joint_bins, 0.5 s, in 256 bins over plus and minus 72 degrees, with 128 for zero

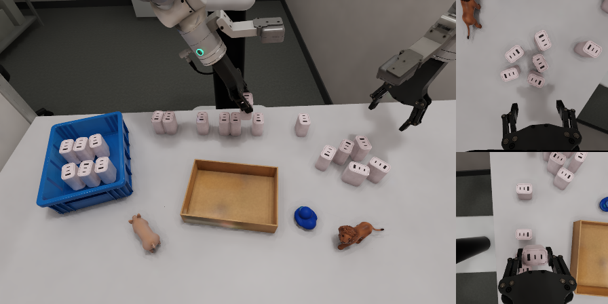R joints 66 27 -86 -87 31 43 43, 404 48 131, 0 49 -87, 100 1 0, 43. L joints -55 59 61 -79 -3 46 -74, 461 360 133, 9 -15 -99, -86 -51 0, 72. Camera 848 7 510, -61 -1 -79, 0 100 -2

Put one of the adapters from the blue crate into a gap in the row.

118 96 133 146 127 141 112 111 128 128 128 128 128 128 128 255
